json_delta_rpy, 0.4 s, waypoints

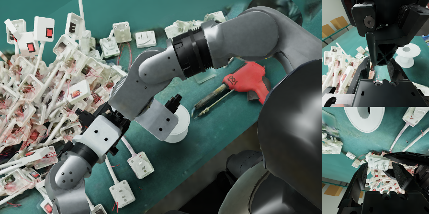R 296 69 117, 32 -7 -94, -25 96 -15, 54. L 292 84 111, 35 -89 -28, -92 -26 -31, 34. Camera 63 165 770, 27 -20 -94, -62 -78 -1

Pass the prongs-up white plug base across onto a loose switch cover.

{"right": {"position": {"x": -7.0, "y": -0.8, "z": 20.0}, "rotation": {"roll": 0.0, "pitch": 0.3, "yaw": -0.2}}, "left": {"position": {"x": 0.9, "y": 0.3, "z": 0.8}, "rotation": {"roll": -0.5, "pitch": 0.0, "yaw": 0.5}, "grip": 0.32}}
